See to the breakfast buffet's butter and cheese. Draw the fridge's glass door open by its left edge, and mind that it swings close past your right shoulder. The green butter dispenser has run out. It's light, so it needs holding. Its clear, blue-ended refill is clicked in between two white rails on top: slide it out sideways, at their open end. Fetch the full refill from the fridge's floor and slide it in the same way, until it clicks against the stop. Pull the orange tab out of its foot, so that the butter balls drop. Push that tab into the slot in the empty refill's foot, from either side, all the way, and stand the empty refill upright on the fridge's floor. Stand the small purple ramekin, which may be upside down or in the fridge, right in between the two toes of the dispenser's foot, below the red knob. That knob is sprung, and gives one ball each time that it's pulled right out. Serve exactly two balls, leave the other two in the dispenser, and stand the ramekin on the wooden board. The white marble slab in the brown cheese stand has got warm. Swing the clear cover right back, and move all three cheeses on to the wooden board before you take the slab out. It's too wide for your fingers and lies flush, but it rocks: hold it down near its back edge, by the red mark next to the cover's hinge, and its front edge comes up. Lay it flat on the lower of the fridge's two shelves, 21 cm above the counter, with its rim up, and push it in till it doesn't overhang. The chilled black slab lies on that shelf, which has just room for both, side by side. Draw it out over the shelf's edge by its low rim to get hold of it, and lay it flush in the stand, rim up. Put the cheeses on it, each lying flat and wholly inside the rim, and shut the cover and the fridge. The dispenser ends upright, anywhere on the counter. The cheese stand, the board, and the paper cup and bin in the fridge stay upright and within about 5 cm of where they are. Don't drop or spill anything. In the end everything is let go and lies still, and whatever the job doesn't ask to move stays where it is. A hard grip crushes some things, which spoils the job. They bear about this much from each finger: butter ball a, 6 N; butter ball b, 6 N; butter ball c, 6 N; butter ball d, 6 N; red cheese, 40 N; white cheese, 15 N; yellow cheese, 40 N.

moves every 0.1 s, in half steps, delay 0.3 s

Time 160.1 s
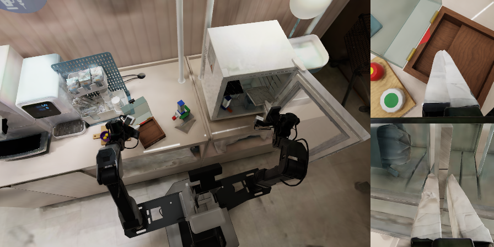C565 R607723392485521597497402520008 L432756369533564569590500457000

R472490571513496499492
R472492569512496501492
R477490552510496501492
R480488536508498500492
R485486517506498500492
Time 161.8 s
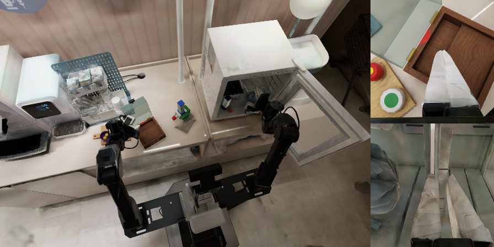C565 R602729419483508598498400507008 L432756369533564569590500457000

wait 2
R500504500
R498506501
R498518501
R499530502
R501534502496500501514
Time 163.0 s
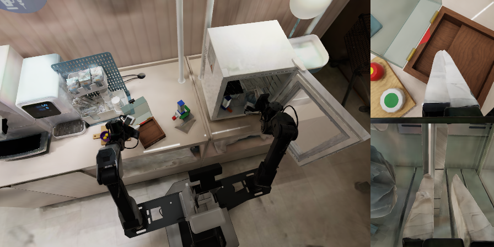C565 R602729419483503598498400503021 L432756369533564569590500457000

R501526498492500500500
R501526498492500500500
R501526498491500502500
R501526498491500502500
R500524500492500500500
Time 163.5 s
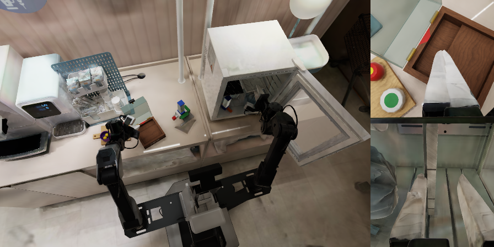C565 R602730419483502598499400502032 L432756369533564569590500457000

R500516500
R500512500
R500508500
R500506500
R500504500
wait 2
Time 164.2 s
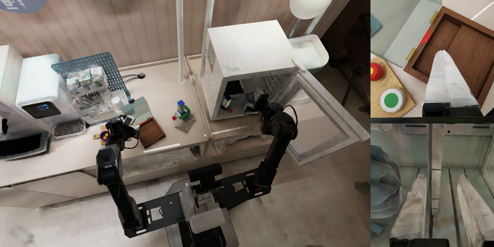C565 R602731419483504598499400504032 L432756369533564569590500457000

hold
R502500492
R502502486
R506498471
R507494458
R509486461492500498500
R502482469480500497500
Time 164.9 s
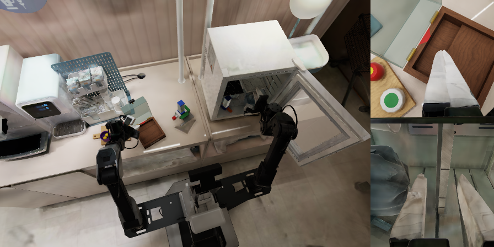C565 R601733418482507598499400507032 L432756369533564569590500457000

R496472486467502493500
R490462499457502490500
R484458506451500490500
R479458507445498489500
R482460512455498492500
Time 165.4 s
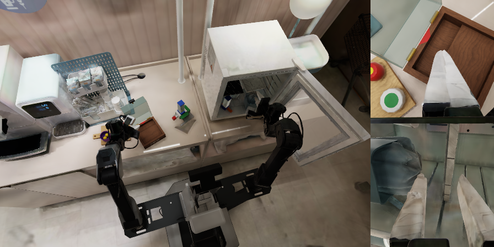C565 R602734411484526595496403526032 L432756369533564569590500457000

R484462514465498492500
R488466513483498495500
R493482510
hold
hold
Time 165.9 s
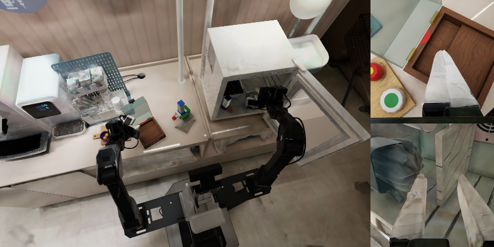C565 R599728413486556582490417555032 L432756369533564569590500457000

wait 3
R499500502
R500500506
R499500512
R500502515
R500502516
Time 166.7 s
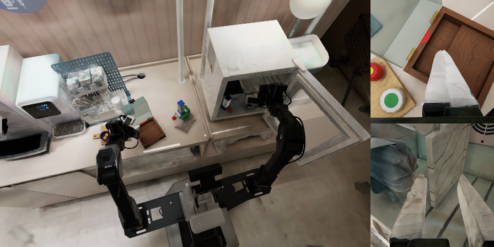C565 R599727414486557581490418556032 L432756369533564569590500457000

R501502513
R501500513
R500500515
R500500516
R499500510
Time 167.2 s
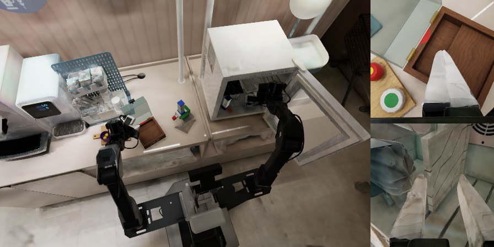C565 R599728417486557581490418556032 L432756369533564569590500457000

R499500512
R498500514
R498500514
R498500514
R498500516
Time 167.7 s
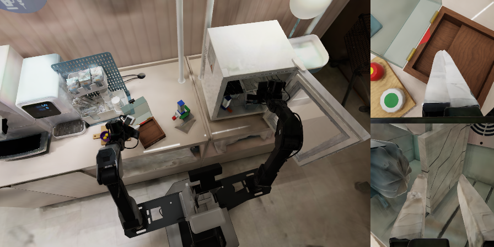C565 R599728419486557581489418556032 L432756369533564569590500457000

R496500513
R496500513
R496500515
R498500514
R499500512
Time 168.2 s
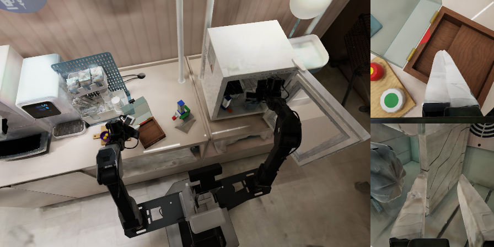C565 R598728422486557581489418556032 L432756369533564569590500457000

R499500512
R499500510
R498500506
hold
hold
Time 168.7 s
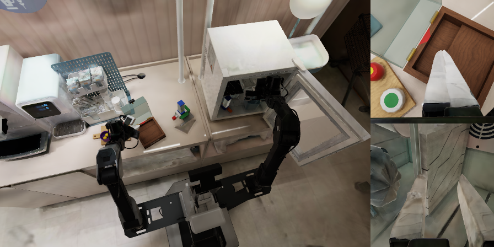C565 R598728425486557581489418556032 L432756369533564569590500457000

R502494494
R502488484
R502476463502502501500
R502462449506502502500
R464476436528502506500
R426500430545500508500
R394526417549496510495
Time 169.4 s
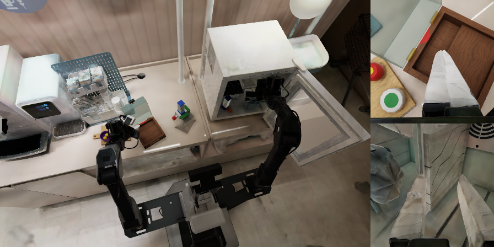C565 R597726421486557581489418556032 L432756369533564569590500457000

R388534409553498511495
R389528413555498511494
R390522418557498512500
R417520446539498509500
R443522472523496506500
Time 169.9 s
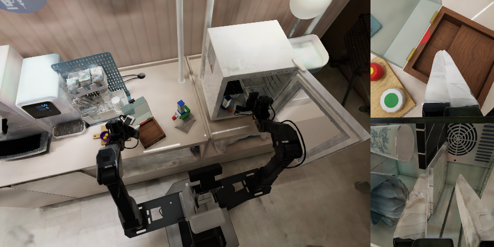C565 R582725409485528595494404527027 L432756369533564569590500457000

R470514488510496503500
R496502501
R502494501
R502494501
R502494499
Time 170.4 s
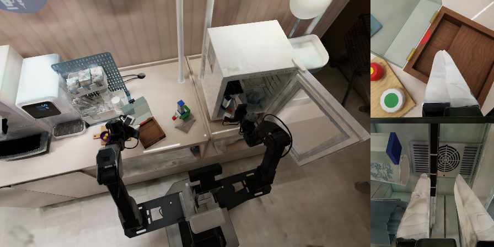C565 R570730402483508598498400508025 L432756369533564569590500457000

R502494499
R500496500
R500496500
hold
R498508514
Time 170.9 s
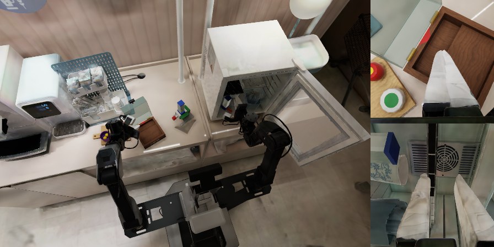C565 R570729402483507598498400507025 L432756369533564569590500457000

R496518528
R493522540
R494520544
R495508542
R496508538
R498504522498500499483
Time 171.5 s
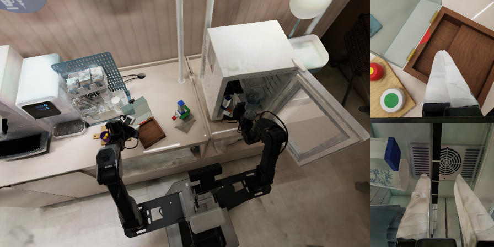C565 R569731407483506598498400506025 L432756369533564569590500457000

R501502511498500499483
R501498504500500500483
R501492504502500501491
R501492502502500501492
R501494502502500501492
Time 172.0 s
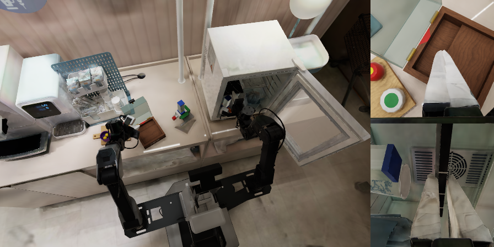C565 R568733412483508598498400508009 L432756369533564569590500457000

R501492502
R501494502
R501494502
R502494501
R502494501
R502494501
R502494501
R500494500
R500496500
R500496500
R500496500
R500496500
hold
R501492498
R501486496
R507474491
R510466486
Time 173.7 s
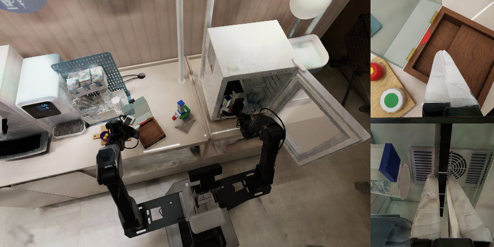C565 R568732413483508598498400508009 L432756369533564569590500457000

R521466439496500501492
R528470398494500500492
R532472370488500499492
R531476367482500497492
R524466368478498496492
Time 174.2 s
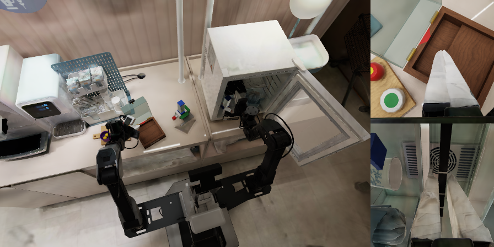C565 R571725405483509598498400509009 L432756369533564569590500457000

R520456369474498495492
R497452385476496495492
R474452393478492496492
R423462418486484498492
R385476445492478500492
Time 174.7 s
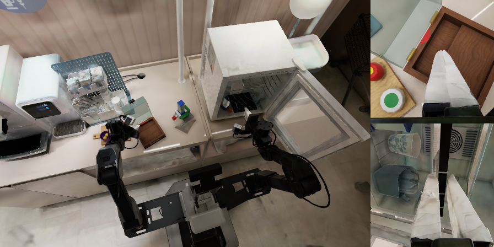C565 R578721378484526595495404526009 L432756369533564569590500457000

R355496460492470498492
R353512461493468494492
R357520460495470495492
R359522461499470496492
R364532468501474496492
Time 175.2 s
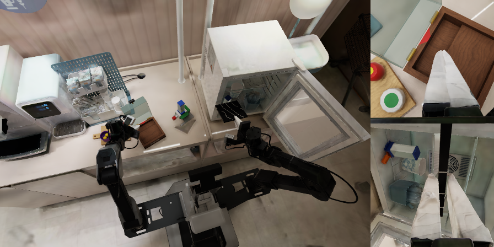C565 R558713359473536589490407535009 L432756369533564569590500457000

R366544475501480498492
R371560485499488496492
R372568489499492496492
R373572494501494496492
R374572492
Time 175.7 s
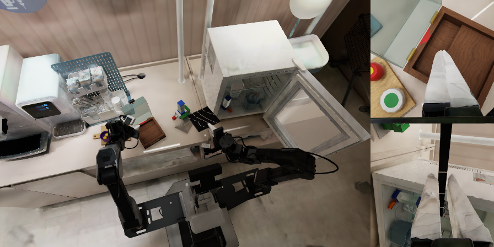C565 R525718353456536582483407532009 L432756369533564569590500457000

R374572492501496498492
R374572492501494498492
R374572492
R375570492501496498492
R374570492502494499492
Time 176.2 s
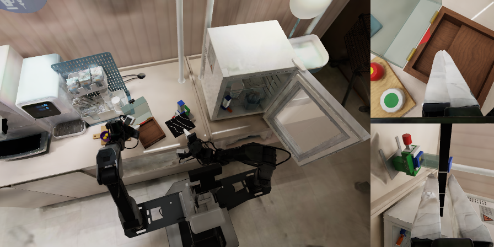C565 R495734352453536581481407531009 L432756369533564569590500457000

R375570492502494499492
R383570496
R392568501501496498492
R420556519
R445548533
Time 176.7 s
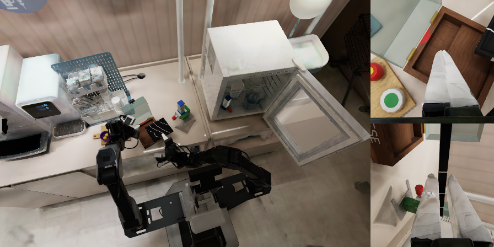C565 R469747351450535579482406529009 L432756369533564569590500457000

R472534534
R487522532
R494512515
R497506503
R501506498
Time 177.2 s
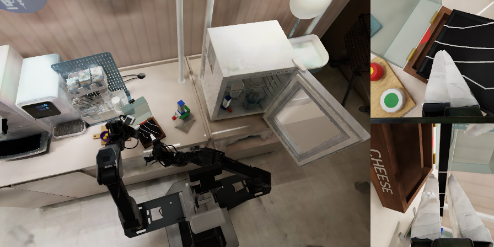C565 R450760356448534578481406529009 L432756369533564569590500457000

R501508498
R501508498
R501508498
R501506498
hold
hold
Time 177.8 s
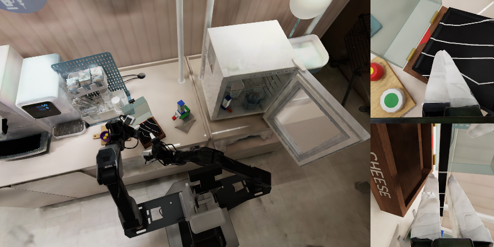C565 R450760357448534578481406529009 L432756369533564569590500457000

hold
R502502499498500499492
R502504499496502501492
R501508498486504504492
R500508500481506509492
R499506502483504508492
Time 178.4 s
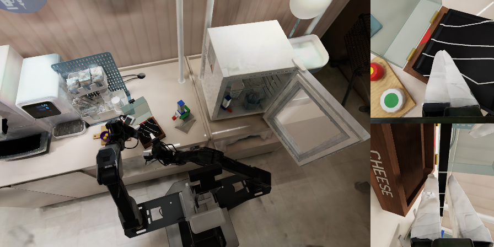C565 R450761357448535578480406529009 L432756369533564569590500457000

R503506505486504506492
R507502510491504504492
R509498513
R506498510504498495492
R504498507509494490492
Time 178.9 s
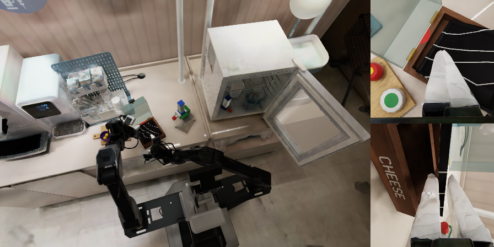C565 R450764357449543575486410542009 L432756369533564569590500457000

R500502506510494488492
R498506508510494486492
R495514509508498494492
R495524509
R495526511
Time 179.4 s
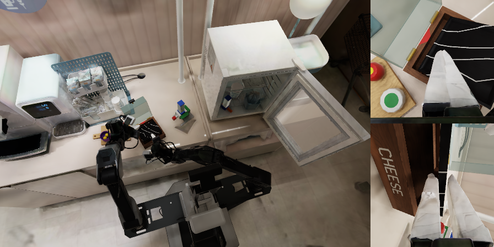C565 R451764358450543575478410537009 L432756369533564569590500457000

R494518513
R497506510
R498504506
hold
hold
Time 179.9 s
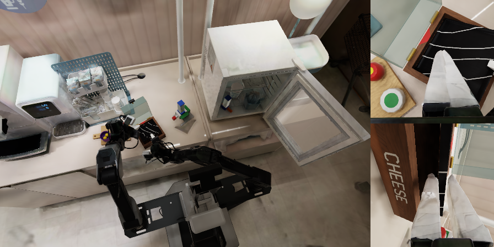C565 R449768360450542576476409534009 L432756369533564569590500457000

hold
hold
L503510505
L506518510
L511542522
L519564530
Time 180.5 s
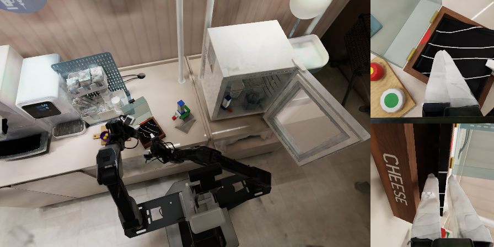C565 R449769360450542576476409534009 L432756370533564569590500457000

L523578537
L526580540
L519568530
L514556516
L506544508
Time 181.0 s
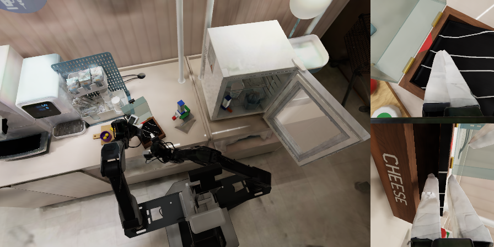C565 R449769360450542576476409534009 L434766376533564570590501457000

L505536504
R502500501502500501509 L504532499
L503526497
R502498501500500500517 L503520497
R500494500500500500517 L504518495
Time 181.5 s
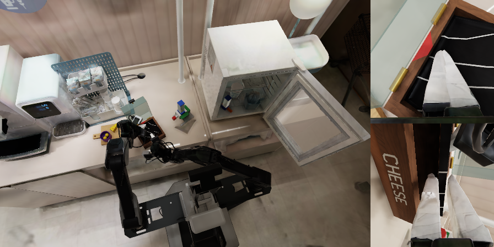C565 R449769360450542576476409534009 L436776380533563570590501456000

R501496498501500498511 L504518493494500498500
R501504496 L504516493494500498500
R502506494 L504516493494500498500
R502508494 L504516493
R502508494 L504516493
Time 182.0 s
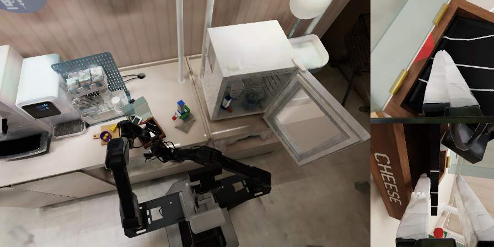C565 R449767361450541576478409534026 L436777381533562571590502457000

R502506494 L502514492
R501504496 L502514492
R501504498 L502514492
L502514492
L502514492
R504500493 L504514493
R507498490 L502514492
R513488477 L502514492
R516480465 L504514493
R531466463 L504508493
R545456467 L502502492
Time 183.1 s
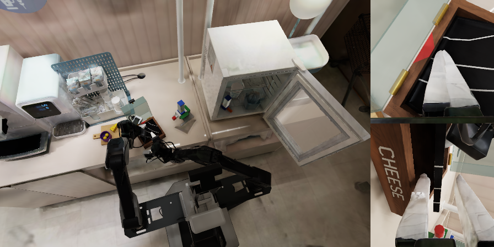C565 R451767360451541577476409534026 L436777381533562571590502457000

R564442480 L502494492
R572434487 L502486492
R558448491 L504478495
R541466495 L501470498
R519488497 L493424488
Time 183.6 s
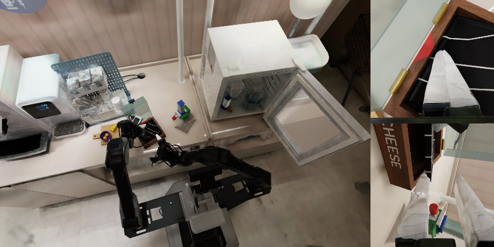C565 R461758354451541576476409533026 L436777380533563570590501457000

R507502498 L486380477
L483374485510500503500
L479396494512498503500
L488442499508500502500
L491468504508500500500
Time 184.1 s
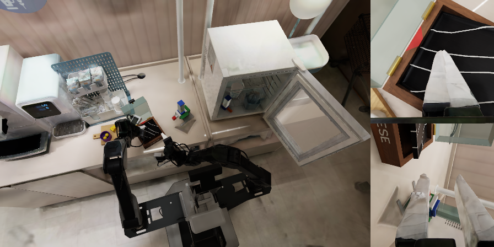C565 R468751352450541577477409533026 L436767375534567566590497456000

L492476508508498500500
L490478507508498502500
L492480506506498502500
L492480506506498502500
L494482507506500502500
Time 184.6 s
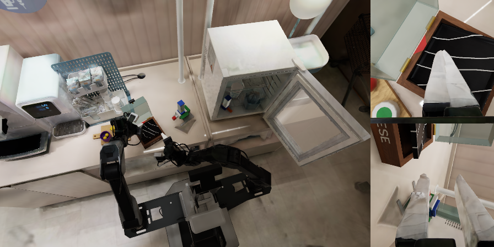C565 R468751352450541577477409533026 L435759374534566567590498456000

L495488505
L497494503
hold
hold
hold
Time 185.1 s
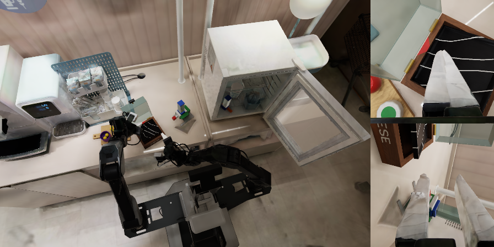C565 R468751352450541576477409533026 L434757374534565568590499456000

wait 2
L508508494
L515516490
L536538477
L555556467
L555564466
L546562469
L526554480
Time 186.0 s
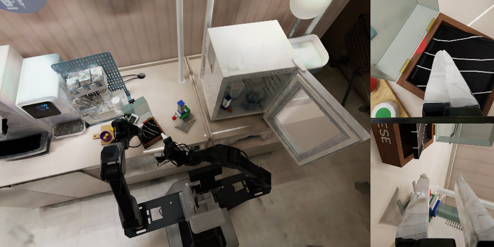C565 R468751352450541576476409533026 L437760373533564570590501457000

L513546489
L503538497
L501538496
L502530494
L502524494
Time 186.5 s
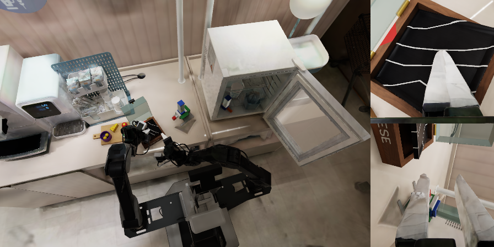C565 R468751352450541576476409533026 L444770369533564570590501456000

L498496493494500498500
L493468496494498498500
L467436514
L442408538
L440422537
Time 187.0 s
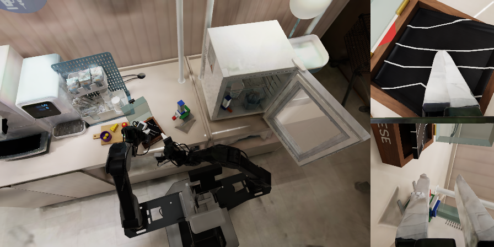C565 R468751352450541576476409533026 L444772370533563570590501456000

L458448524
L483480510
L493496502
L498504499
L499506498
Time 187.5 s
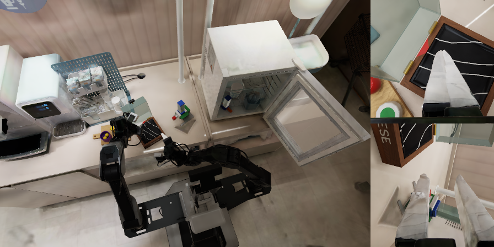C565 R468751352450541576476409533026 L435757374533564570590500457000

L499504498
L499506498
L501504498
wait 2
R516488502499504504500 L489506495498500501514
R531478502498506508500 L475512491496498501507
R564448501494514513500 L446522479496492501520
R588420504492522521500 L424532468493488502514
R605404504492526523500 L405540459491484502529
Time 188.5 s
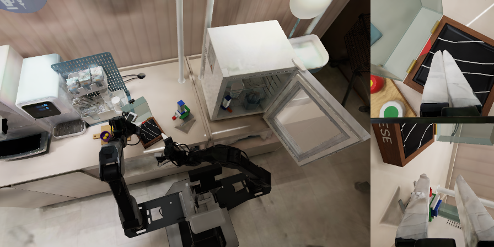C565 R469752352450541576478409535026 L433757374533565569590500457006

R611408504492526521500 L402540458491484502521
R615416505493526519500 L413536461491486502527
R617418506492526521500 L428530469493488502517
R619420506494528521500 L454522479496492501510
R621422505496528522500 L471516486496496499500
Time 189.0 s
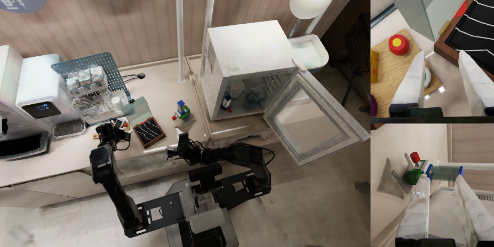C565 R491733353459539582502410543026 L414763366525569569594501466044

R624430503495526524496 L488510492
R628434504497526524500 L494506498
R629438505499528525494
R630440503499528525500
R630442503499528525495
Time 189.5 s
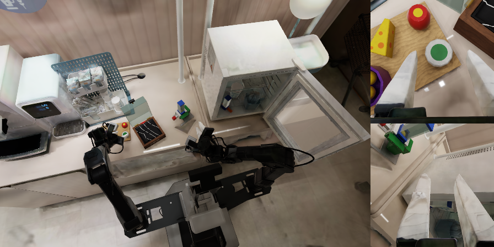C565 R519716353471536589531416545024 L405767362521571567595500470057

R632440503501528525500
R630440503501528525500
R630440503501528527500
R630436503501528527494
R632436503501530527494
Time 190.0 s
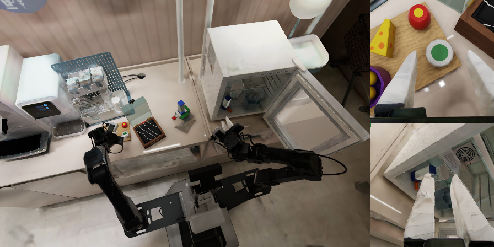C565 R549702354485532593558426535017 L405768362521571567595500470057

R632436502500530529495
R632438502500530529500
R635436500500532529500
R639436499501534527500
R639438499501536525500
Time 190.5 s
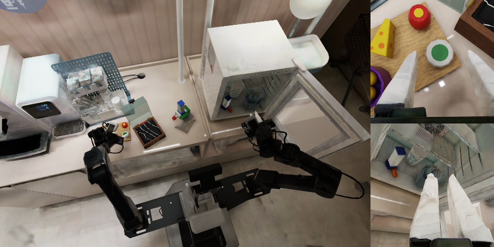C565 R576690355498532595577440522010 L405768362521571567595500470057

R602456497502528515500
R615452497503532519500
R588466497501526513500
R610464500501530517491
R631458499502536523491
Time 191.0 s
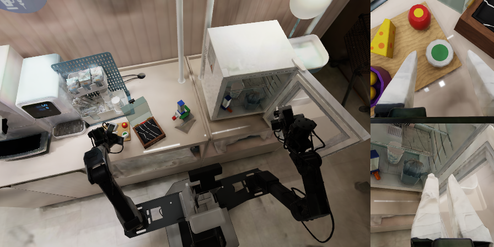C565 R602677356509533594591459506009 L405768362521571567595500470057

R654458499503540526500
R666462499505542528500
R665472498505542526500
R652480499508538525500
R625482497509532521500
